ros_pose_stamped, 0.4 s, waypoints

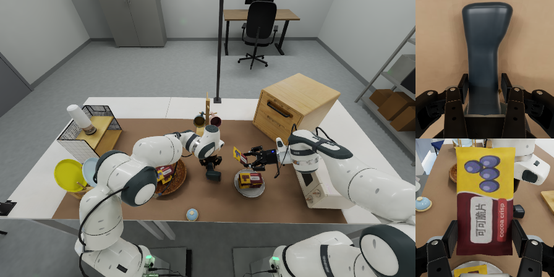R 416 -172 208, 11 91 -40, 99 -13 -1, 66. L 488 12 18, -4 2 -100, 7 -100 -2, 48. Camera -81 17 964, 65 1 -76, 1 -100 -1
right_pose: {position: {x: 0.4155, y: -0.1724, z: 0.2082}, orientation: {x: -0.630, y: -0.551, z: -0.409, w: 0.363}}
right_gripper: {position: 0.0658}
left_pose: {position: {x: 0.4882, y: 0.0119, z: 0.0176}, orientation: {x: -0.999, y: -0.034, z: 0.022, w: 0.010}}
left_gripper: {position: 0.0481}

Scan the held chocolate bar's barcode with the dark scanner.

right_pose: {position: {x: 0.4155, y: -0.1723, z: 0.2083}, orientation: {x: -0.630, y: -0.551, z: -0.409, w: 0.364}}
right_gripper: {position: 0.0260}
left_pose: {position: {x: 0.4984, y: 0.0026, z: 0.0123}, orientation: {x: -0.999, y: -0.037, z: 0.003, w: 0.014}}
left_gripper: {position: 0.0661}
